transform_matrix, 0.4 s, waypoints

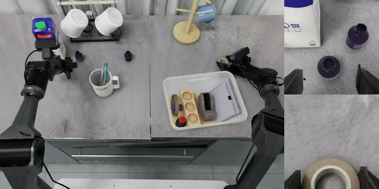R 572 -350 14, 70 46 -54, 55 -83 1, 53. L 494 328 97, 64 6 -77, 9 -100 0, 51. Camera -3 8 849, 44 0 -90, 1 -100 1
right matrix: 0.444 0.555 0.703 0.572 0.311 -0.832 0.460 -0.350 0.840 0.014 -0.542 0.014; gripper: 0.053
left matrix: 0.763 0.092 0.640 0.494 0.073 -0.996 0.056 0.328 0.642 0.004 -0.766 0.097; gripper: 0.051

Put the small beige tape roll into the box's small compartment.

right matrix: 0.444 0.549 0.708 0.572 0.304 -0.836 0.458 -0.350 0.843 0.012 -0.538 0.022; gripper: 0.047
left matrix: 0.764 0.092 0.639 0.494 0.073 -0.996 0.056 0.328 0.641 0.004 -0.767 0.097; gripper: 0.050
